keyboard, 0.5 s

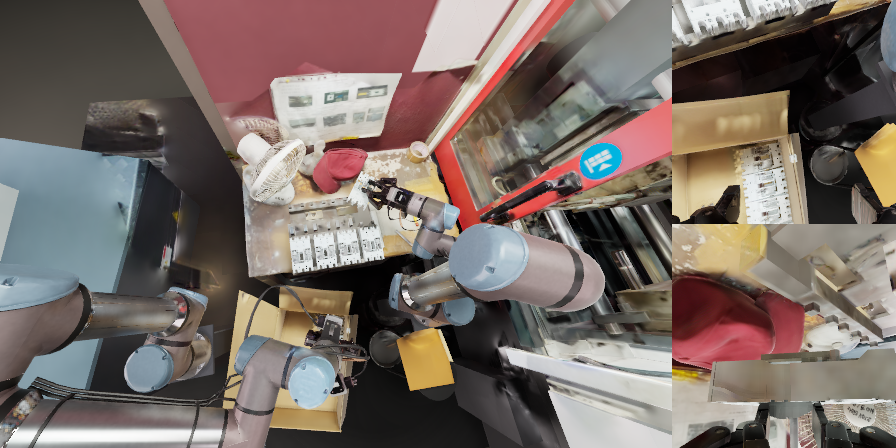R 182 779 423, -79 34 52, -55 0 -83, 37. L 68 787 -88, 23 96 13, 95 -20 -26, 88. Camera 974, 8 94 33, 100 -8 0

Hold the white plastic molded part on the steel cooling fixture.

R> x37 L> d49 r15 w150 i10 e3 l1
